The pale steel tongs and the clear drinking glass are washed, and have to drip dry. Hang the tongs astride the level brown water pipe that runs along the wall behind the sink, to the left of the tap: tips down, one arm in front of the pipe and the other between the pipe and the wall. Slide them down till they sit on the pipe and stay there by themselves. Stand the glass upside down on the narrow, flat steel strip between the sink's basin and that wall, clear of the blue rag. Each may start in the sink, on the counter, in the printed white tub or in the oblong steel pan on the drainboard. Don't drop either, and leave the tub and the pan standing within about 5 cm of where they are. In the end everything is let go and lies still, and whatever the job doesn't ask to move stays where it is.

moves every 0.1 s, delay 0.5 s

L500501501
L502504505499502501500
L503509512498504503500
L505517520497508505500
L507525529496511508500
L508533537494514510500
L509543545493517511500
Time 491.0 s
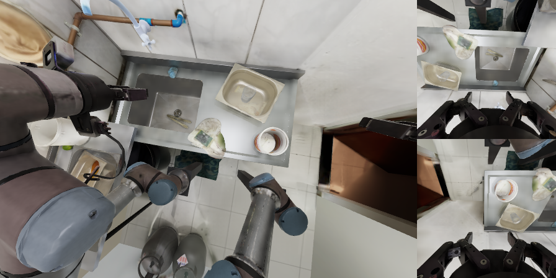C582 R608584269508587549401500517088 L435583299507587549401500515088

L508553551491520512500
L506564556490523513500
L503575559489526513500
L500585561488529513500
L495596561487531513500
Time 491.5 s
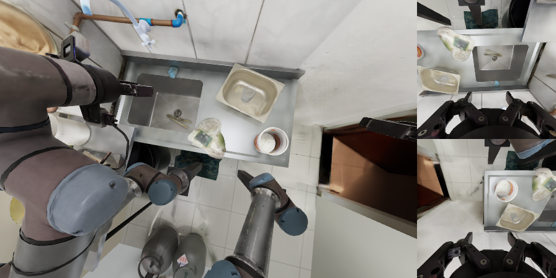C582 R608584269508587549401500517088 L437591308505589544404492527088

L491606559486533512500
L486615555485534511500
L487591540488526507500
L483597535488527506500
L479605531488528505500
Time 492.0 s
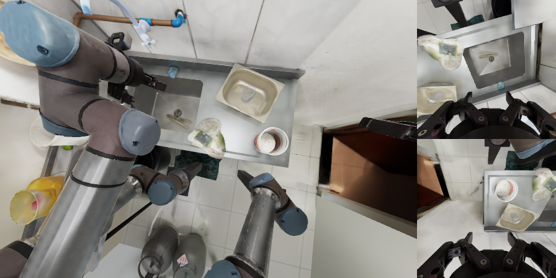C582 R608584269508587549401500517088 L438614326503594533417484553088

L474619528487531504500
L478597520489525503500
L475604514489527501500
L473610508489528500500
L469621502488530499500
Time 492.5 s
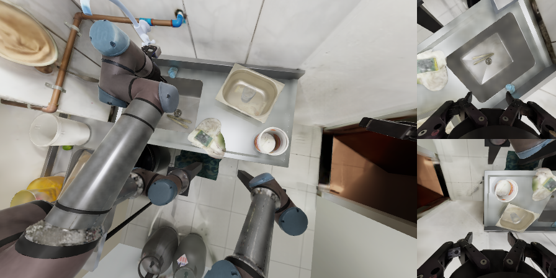C582 R608584269508587549401500517088 L434644339502598519438487578088

L474598499490524499500
L472602493490525498500
L472604486491525496500
L470611480491526495500
L469614474491527494500
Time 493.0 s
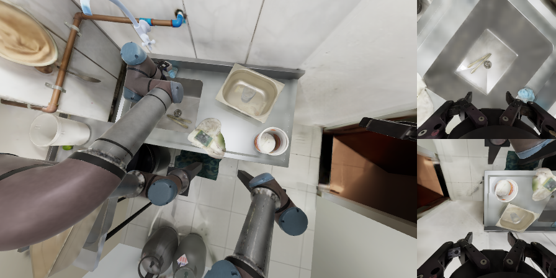C582 R608584269508587549401500517088 L427673344504600507461495592088

L470611468491526493500
L473604465492525493500
L476594463493522493500
L479582464494520493500
L483569467495516494500
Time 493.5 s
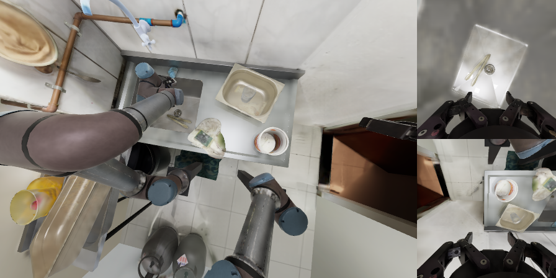C582 R608584269508587549401500517088 L419705341508600496487505599088

L487555472496513494500
L491539479497509496500
L494525486498506497500
L497515492499503498500
L498508496
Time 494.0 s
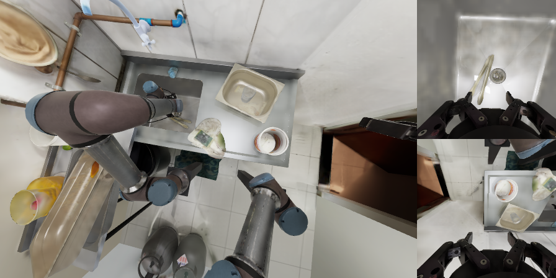C582 R608584269508587549401500517088 L411735330512598485513513598088

L499504499
L499502500
hold
hold
hold
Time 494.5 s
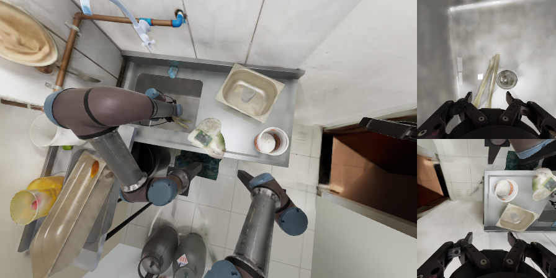C582 R608584269508587549401500517088 L409743326514597482520515597088

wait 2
L500504499500503501476
L500507499500505501476
L499513498500509501476
L499516498500512502490
L499515499500511501489
L499515499501511501500
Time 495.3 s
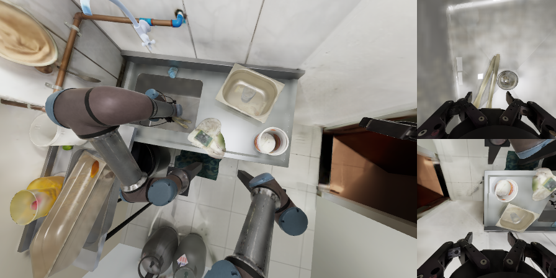C582 R608584269508587549401500517088 L409743326515597482520515597088

L499515499501510501500
L499515498501510501500
L499515498500509501500
L499514498500507501500
L499513498500506501500
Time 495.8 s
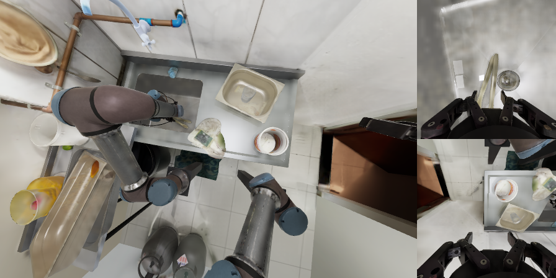C582 R608584269508587549401500517088 L408747326512597481529515595064

L500512498500505501500
L500509499500504501500
L500508499
L501507499
L501507499
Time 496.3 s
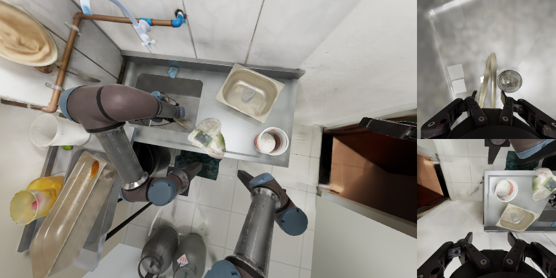C582 R608584269508587549401500517088 L408752325509598480537515592064

L501507499
L501507499
L501506499
L501506499
L500505499
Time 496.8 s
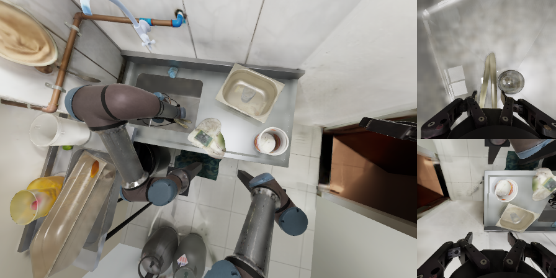C582 R608584269508587549401500517088 L408754325508598480540515591064

L500504499
L500503499
L500503499
L501503499
L501504499
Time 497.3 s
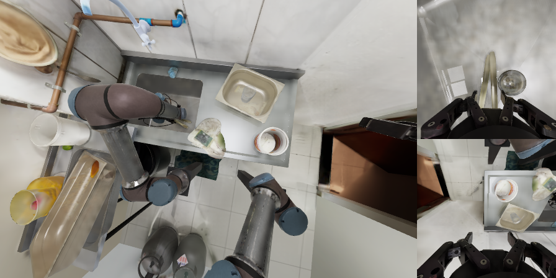C582 R608584269508587549401500517088 L408756324508598480540515590064

L501504499
L501504499
L500504499
L500503499
L500503499
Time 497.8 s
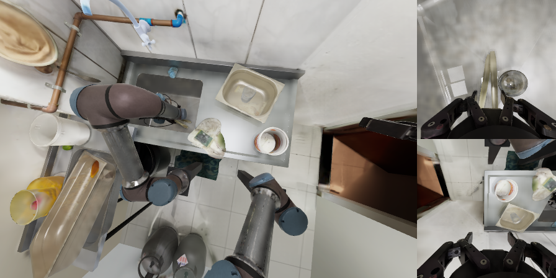C582 R608584269508587549401500517088 L408757324508598480540515590064

L500502500
hold
hold
hold
hold
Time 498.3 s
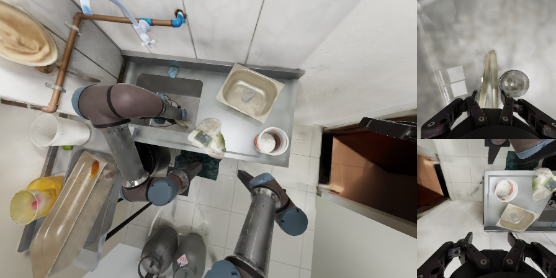C582 R608584269508587549401500517088 L408759324508598480540515590064

L501500500500500500460
L501500500500500500460
L501500500500500500460
hold
L500500499500500500460
L500500499500500500460
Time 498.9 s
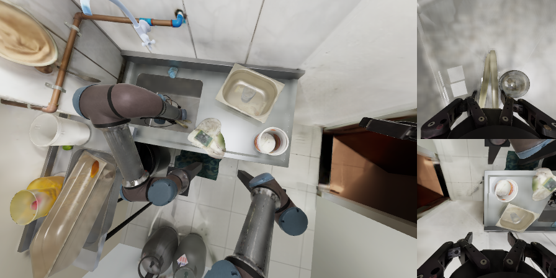C582 R608584269508587549401500517088 L408759324508598480540515590064

L500500499500500500460
L500500499500500500460
hold
hold
hold
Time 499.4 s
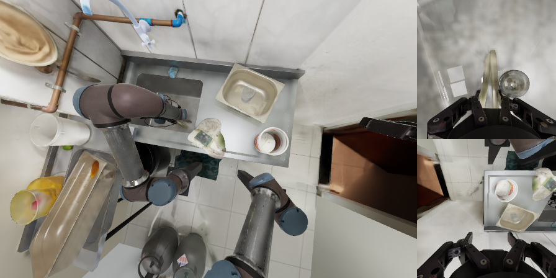C582 R608584269508587549401500517088 L409759324508598480540515590049

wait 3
L500496500
L500493500
L500487500
L500481501
L500477502
L500475502
L500476502
L500477502
L500482502
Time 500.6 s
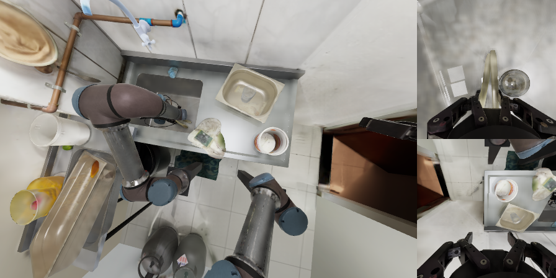C582 R608584269508587549401500517088 L409758324508598480540515590049

L500488502
L500492502
L500495501
L500497501
L500498501
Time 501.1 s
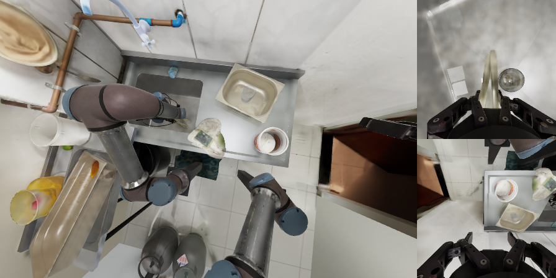C582 R608584269508587549401500517088 L409751324508598480540515590049

L500498501
hold
hold
hold
hold
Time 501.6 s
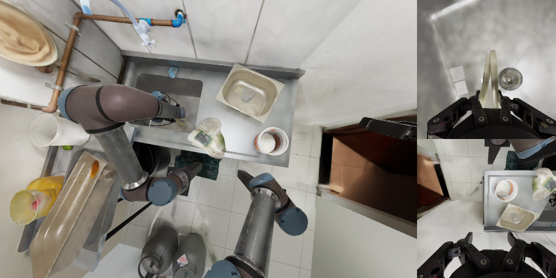C582 R608584269508587549401500517088 L409749324508598480540515590049

hold
L501499501
L503496503501503499490
L506490507502506498490
L510482512504511496490
L515473516506515494490
L520465520508520493490
L525457524509524492490
L530449526511528491490
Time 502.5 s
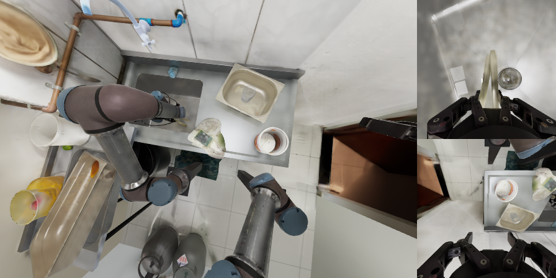C582 R608584269508587549401500517088 L409748325508598481542514590049

L534441528513532490490
L538434529515536489490
L542428528517540489490
L545422527519543489490
L548417525520545490490
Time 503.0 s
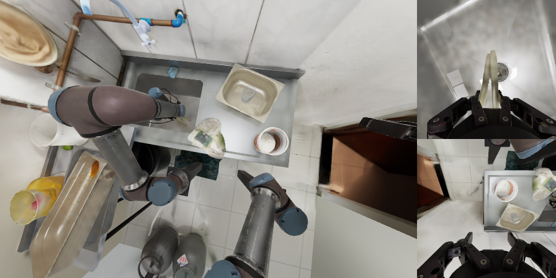C582 R608584269508587549401500517088 L414739330511598486558505581049

L550412522522547490490
L552409518523549491490
L553406514525550491490
L554404510526551492490
L554403505527551493490
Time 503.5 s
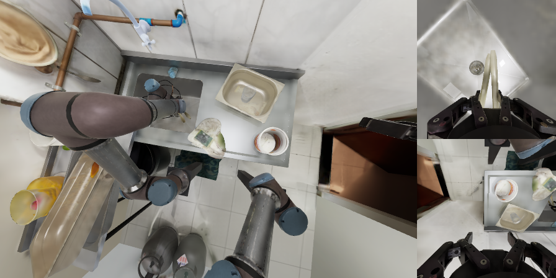C582 R608584269508587549401500517088 L426718339519598496584485552048

L554402500529551493490
L553403495529551494490
L551404490530550495490
L549407486531548496490
L546410482531547497490
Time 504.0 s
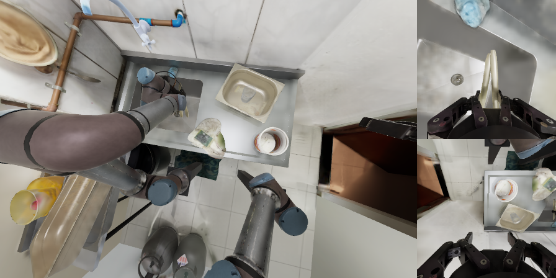C582 R608584269508587549401500517088 L442690344530595508595470498048

L544414479530544497490
L540419476530542498490
L537424475529539498490
L533430474527536499490
L530437474525533499490
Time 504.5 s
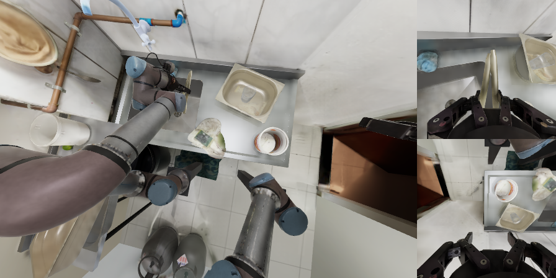C582 R608584269508587549401500517088 L458661342543589518578474443048

L526444475523529499490
L522452477521526499490
L518460480518521500490
L514468483514517500490
L510478487510512500490
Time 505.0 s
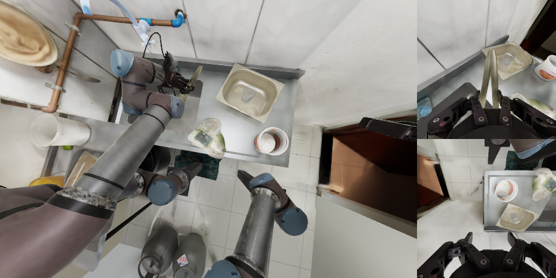C582 R608584269508587549401500517088 L469638335553581524547495412048

L506486492506508500490
L504493495503504500490
L502497497
L501499499
hold
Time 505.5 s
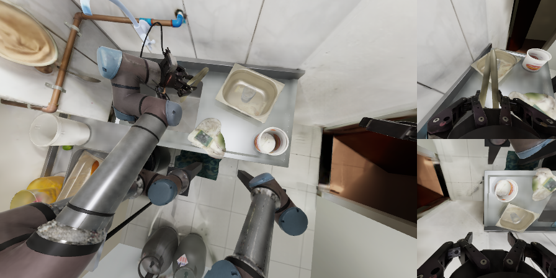C582 R608584269508587549401500517088 L475625329560576526525513404048

hold
hold
R497499504500499501500
R489497517500496505500
R475494535500492510500
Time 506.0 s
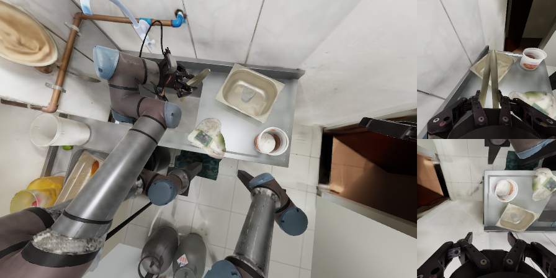C582 R608584269508587549401500517088 L475623328561575526521515404048

R457491557500487517500
R434491579498482523500
R410493596496478528500
R423496579496482523500
R402501585493481526500
R379507587489479528500
R399507569490483522500
R374514571486481524500
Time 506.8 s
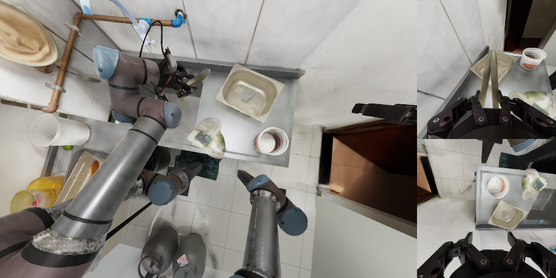C582 R597582285489587548401485505088 L475623328561575525521515404048

R404512549489486517500
R379520550485484519500
R407516535489488514500
R382523535485486516500
R366529530483485516500
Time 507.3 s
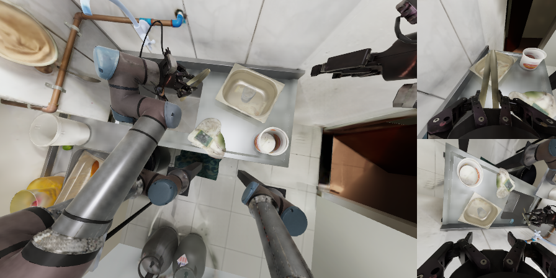C582 R567583310458583536409459488088 L475623328561575525521515404048

R389525522485487512500
R383529516484487512500
R394528509485489510500
R411524505488491508500
R437517502491494505500
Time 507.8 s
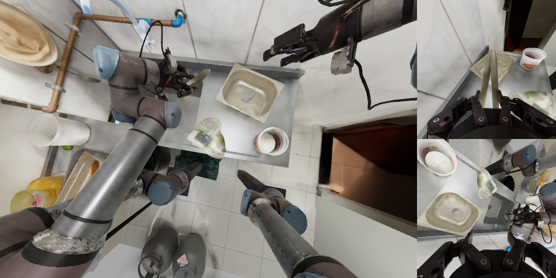C582 R531589324438577515422440482088 L475623328561575525521515404048

R461511501495496503500
R479506500497498501500
R489503500
R495501500
R497500500
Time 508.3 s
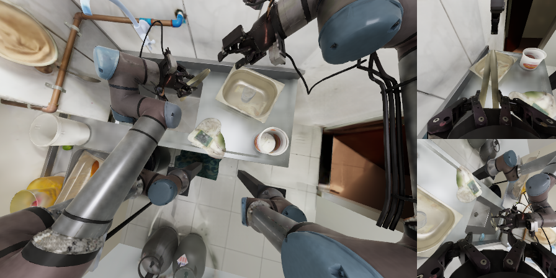C582 R503596327430572498430431482088 L475623328561575525521515404048

hold
hold
hold
hold
hold
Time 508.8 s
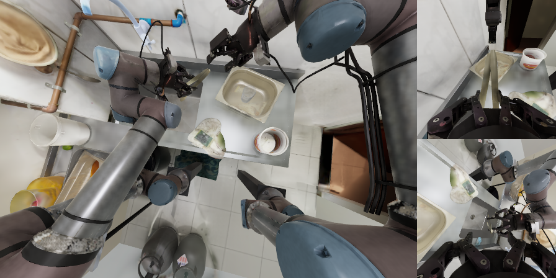C582 R498597328430571495431430483088 L475623328561575525521515404048

R498502500500500500460
R496504500499501499460
R492506500498502499460
R489509499497503498490
R489509499497503498461
R489509499498502498475
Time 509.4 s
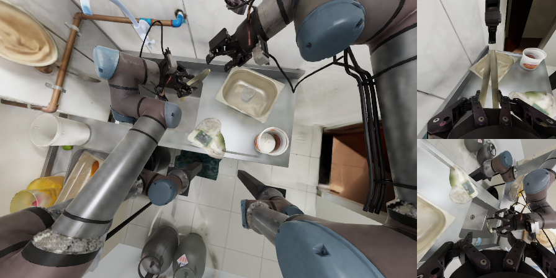C582 R498597328430571495431430483088 L475623328561575525521515404048

R489509499498502498489
R489509499498502499489
R490509499
R491509499
R491509499
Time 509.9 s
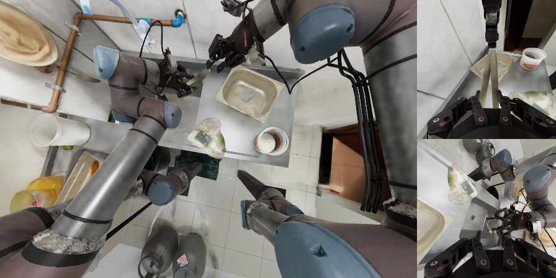C582 R495599327430572495429431486048 L475623328561575525521515404048

R492509499
R494507500
R494507500
R495506500
R495506500
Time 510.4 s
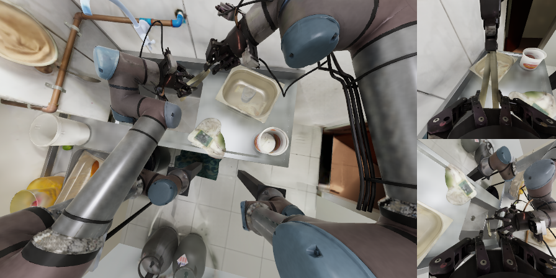C582 R492601327431572495429431488037 L475623328561575525521515404048

R495506499
R496505499
R496505499
R496505500
R497505500
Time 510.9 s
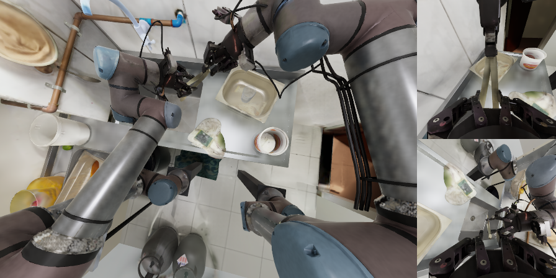C582 R490603327431572495429431489037 L475623328561575525521515404048

R497504500
R498504500
R497503499
R497504499
R497504499
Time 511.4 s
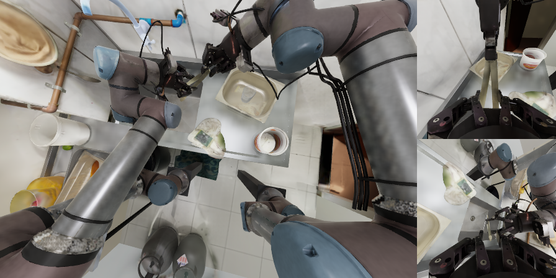C582 R489604327431572495429431489037 L475623328561575525521515404048

R497504500
R497504500
R497504500
R497504500
R498503500500500499464
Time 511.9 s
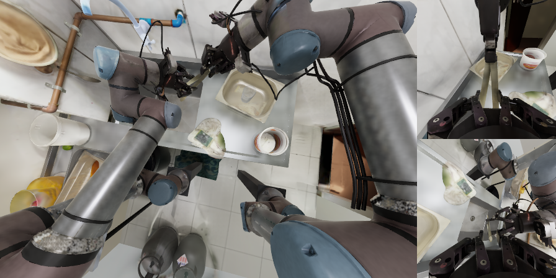C582 R488605327431572495429431489037 L475623328561575525521515404048

R498502499500500499464
R499502499500500499464
hold
R500501500500500500476
R500501500500500500490
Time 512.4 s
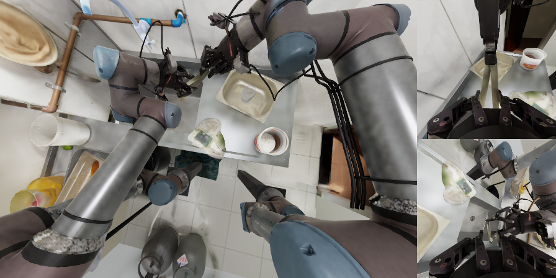C582 R488606327431572495428431489037 L475623328561575525521515404048

R500501500500500500492
R500501500500500500492
R500500500500500500492
hold
hold
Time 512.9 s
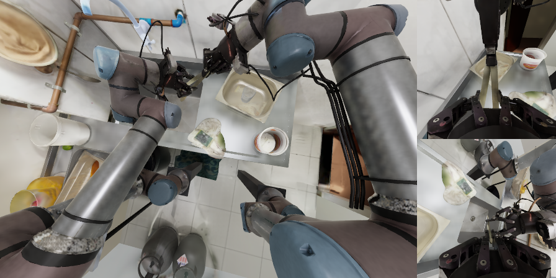C582 R487606327432573495428432489009 L475623328560575525521515404048

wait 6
L501499500500500500516
L501499500500500500516
L501499500500500500516
L501499500500500500516
L500500500501500500515
hold
hold
hold
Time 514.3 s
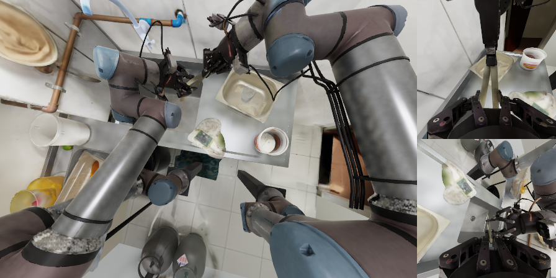C582 R487606327432573495428432489009 L475623328561575525521515404049

hold
hold
hold
hold
L498497499
